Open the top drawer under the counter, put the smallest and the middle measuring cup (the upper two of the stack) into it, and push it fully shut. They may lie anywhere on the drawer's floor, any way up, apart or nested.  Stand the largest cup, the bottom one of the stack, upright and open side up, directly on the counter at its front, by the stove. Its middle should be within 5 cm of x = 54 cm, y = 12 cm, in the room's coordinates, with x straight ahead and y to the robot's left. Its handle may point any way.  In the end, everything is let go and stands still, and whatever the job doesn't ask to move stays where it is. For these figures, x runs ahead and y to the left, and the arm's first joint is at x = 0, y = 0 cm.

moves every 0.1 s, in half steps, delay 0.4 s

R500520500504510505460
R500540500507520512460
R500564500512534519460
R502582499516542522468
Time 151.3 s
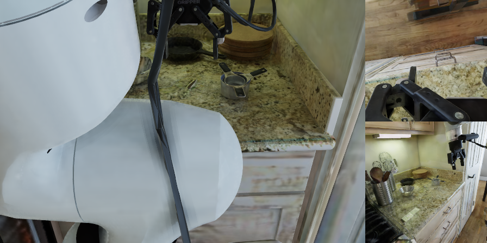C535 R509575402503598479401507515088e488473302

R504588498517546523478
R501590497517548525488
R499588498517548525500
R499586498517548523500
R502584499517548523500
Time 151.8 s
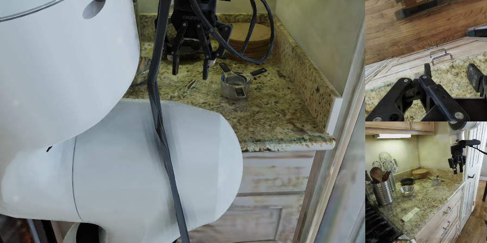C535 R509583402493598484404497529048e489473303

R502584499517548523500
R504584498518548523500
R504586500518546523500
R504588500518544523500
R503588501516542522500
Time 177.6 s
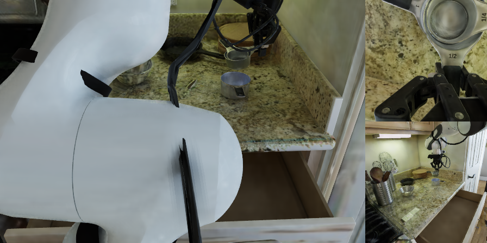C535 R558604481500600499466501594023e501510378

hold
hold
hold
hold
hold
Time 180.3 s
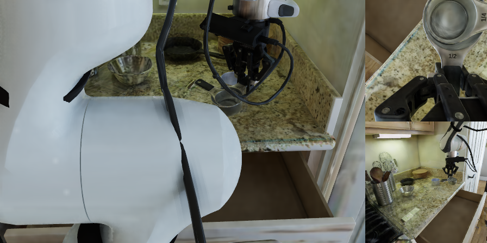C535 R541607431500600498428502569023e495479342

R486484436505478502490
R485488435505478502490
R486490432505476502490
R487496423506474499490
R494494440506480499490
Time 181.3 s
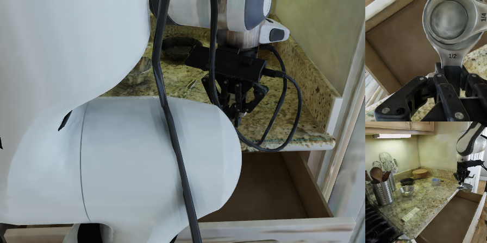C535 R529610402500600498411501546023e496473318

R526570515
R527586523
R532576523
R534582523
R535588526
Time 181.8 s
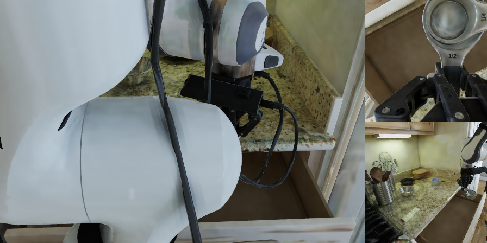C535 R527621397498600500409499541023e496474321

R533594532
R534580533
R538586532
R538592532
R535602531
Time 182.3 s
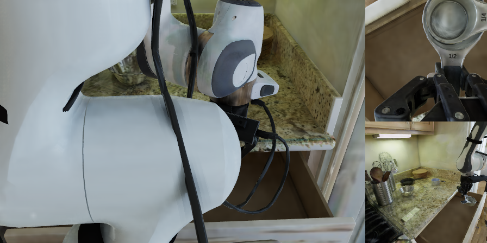C535 R526635396498600501409498541023e495478338

R532586530
R530594529
R526598530
R524582531
R521580528
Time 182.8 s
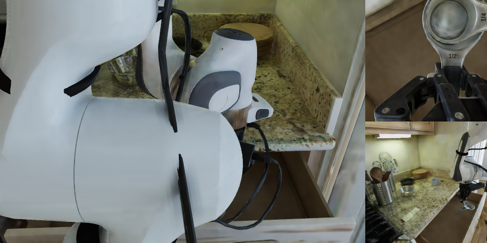C535 R527650396500600499409500541023e496486355

R521578528
R519560529
R518546527
R518532527
R517524525
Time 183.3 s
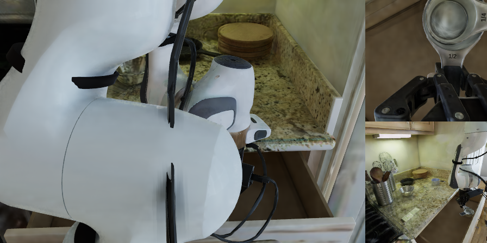C535 R528662397501600498408501540023e502495365

R515520526504504500514
R517520523504504500513
R516488522503504503513
R515454520503504503505
R518416516502494506500
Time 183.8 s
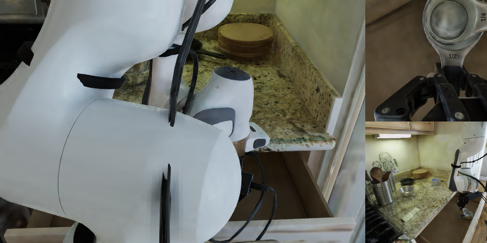C535 R529666397501600498408501540023e505499368

R515382511503484507500
R510374502502470510500
R508378494503462512500
R510392487502456514500
R514406483502454514500
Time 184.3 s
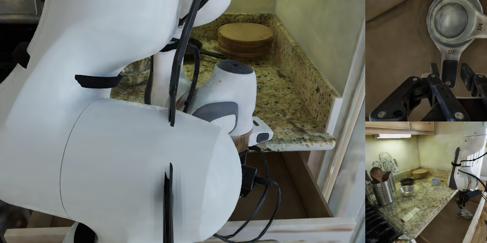C535 R531659399501600499407502538036e503494363

R518420486503458512500
R519430489502464510500
R517452495501476508500
R514470498500486504500
R515484500502494504500
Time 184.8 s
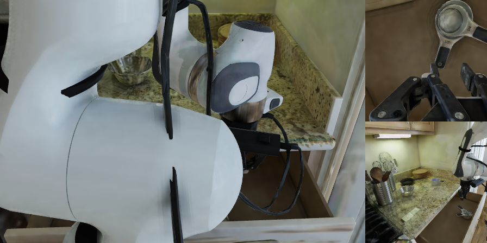C535 R532641397495600500401496512036e498482347

R516492502
R517494504
R518494506
R518492507
R518492507
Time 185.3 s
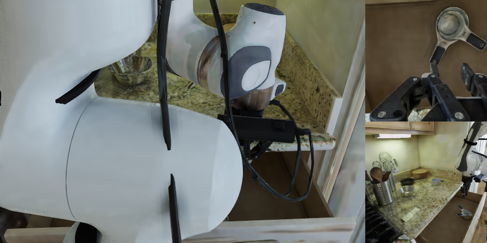C535 R532636396493600500400493502036e498478339

R518492507
R518492507
R518492507
R517492508
R513494510
R507496512
R502500510
R499502507
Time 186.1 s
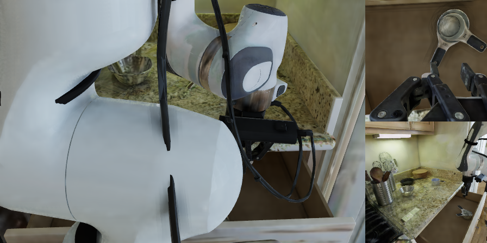C535 R533635395493600500400493502036e498478339

R498502505
R498502505
R498502505
R498502505
R498502505
R498502505
R498502505
R498504505
R499504503
R499504503
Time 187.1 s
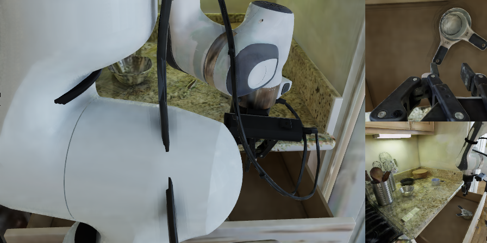C535 R535634396492600500400492502036e498478339

R500504500
R500504500
R518504477500498500464
R537502454503498503464
R542502445503498503467
R550502429503498503478
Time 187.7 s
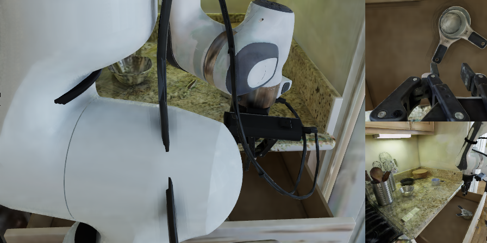C535 R534634397492600501400492502036e499478339

R550498420504498505488
R548496414506496504500
R533494434506498504500
R533492434506498504500
R534492431506496504500
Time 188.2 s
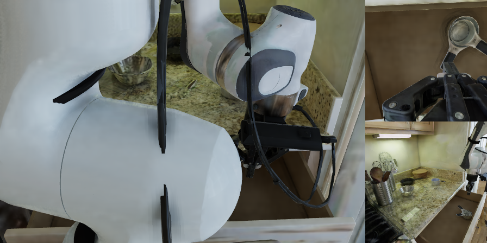C535 R543635389490599502400490500000e501478337

R543492423508496503500
R532494436505498502500
R533494434506498504500
R534494433506498504500
R542496425509498505500
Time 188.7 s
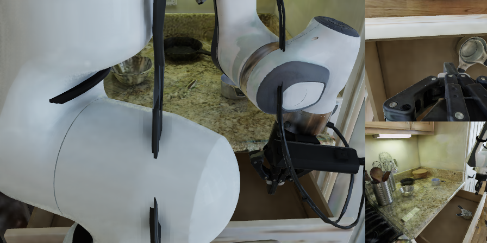C535 R552634377487599505401487498000e504478333

R533496440505498502500
R535514444508498503500
R535532450508496503500
R540550446507496506500
R538576451504496505500
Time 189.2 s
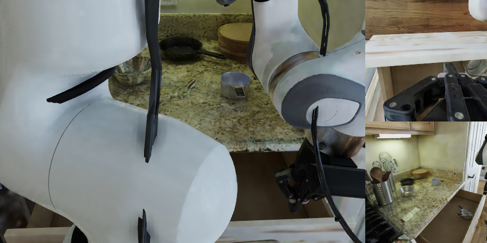C535 R559634364484598508401484496000e507478330

R529598461502496506500
R519606474500496504500
R512604482498494505500
R512598486498494505500
R512572503501496502500
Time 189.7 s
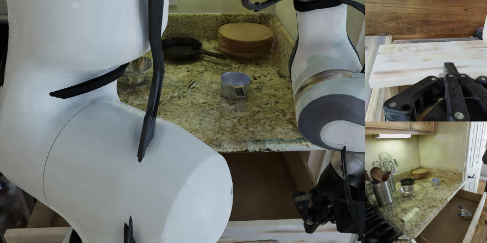C535 R564640357481597517402482493000e513481334

R511548521505498502500
R509530537509500501500
R507518547513500499500
R504516550515500500500
R502516549515500500500
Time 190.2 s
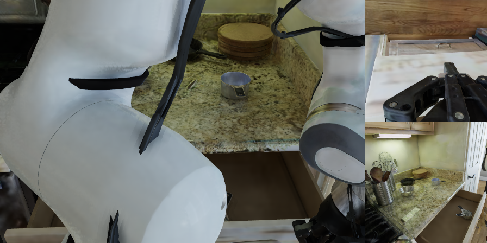C535 R564654358478596519403479490000e524489343

R501516563518502501500
R499514585522500501500
R499514574516500502500
R499514585519500503500
R500514591520500502500
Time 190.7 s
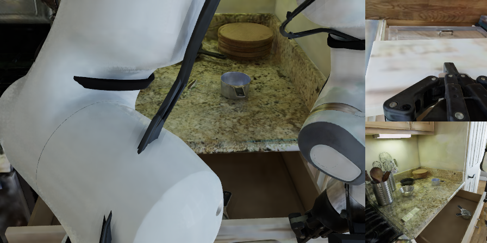C535 R564655366478594527403480488000e526491345

R499514583520500502500
R498512588523500503500
R498512592525500502500
R499512583522500501500
R498514588523500503500
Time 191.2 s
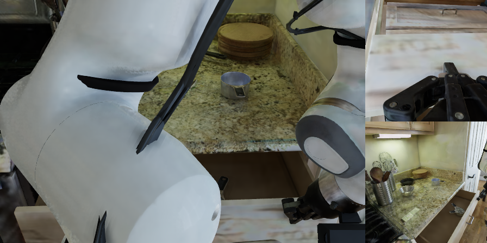C535 R564655382477588541403481486000e529494346

R498514592523500503500
R499514579520500502500
R498514581520500502500
R498514581520500502500
R498516577520500502500
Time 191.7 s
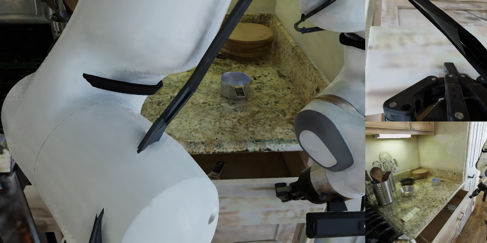C535 R563655397476581554403483482000e532497348

R498516572519500503500
R497518560514502503500
R497518549510502502500
R498518540507502501500
R498518531
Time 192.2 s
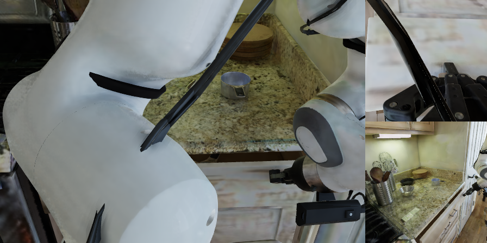C535 R562655412475572565403485480000e534501351

R499520522503500501500
R497520519
R496520517501500502500
R496520517
R497520514
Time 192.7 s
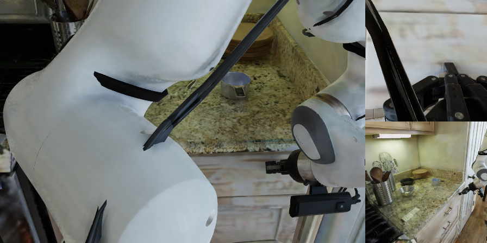C535 R562655420476567570403486479000e536504352

R497520514501502502500
R497520519
R495520519
R495520519
R495520519
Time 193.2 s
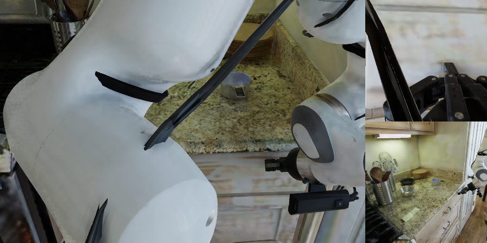C535 R562655422475566571403487479000e536505353

R495518519
R495518519
R495518519
R495518519
R495518519
R495518519
R495518519
R495518519
R495518519
R495518519
R498516490
R501514461
R502514458
R502508429490500502500
R496504404479500502500
R489496387473498503500
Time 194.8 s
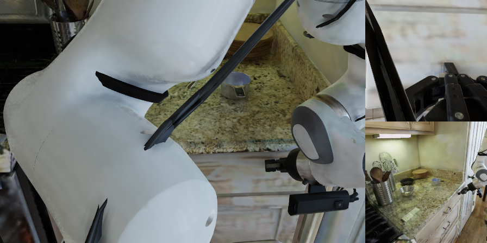C535 R562655422476565572403487479000e536505353

R481460384460498502500
R478428388450500500500
R470386419447504494500
R461354449450506491500
R448340475454506489500
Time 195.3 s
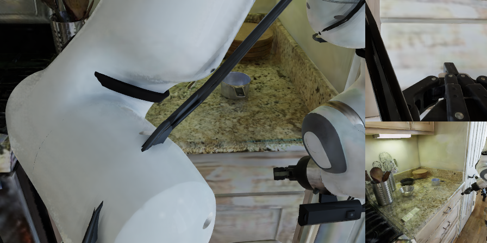C535 R566654413476567570403487480000e535502350

R442338488456508488500
R437348501460510487500
R438360513461510486500
R444394526466512486540
R454426535468512486540
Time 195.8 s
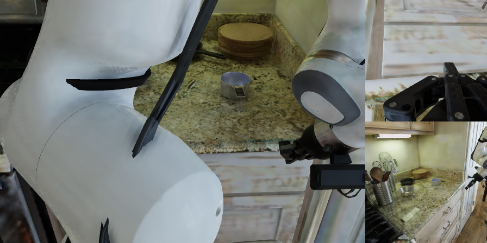C535 R563630407479585549402485484000e517485340

R462452543470512487540
R476480530477510488540
R485498546480510489532
R489508561481508491522
R490512578478508490513
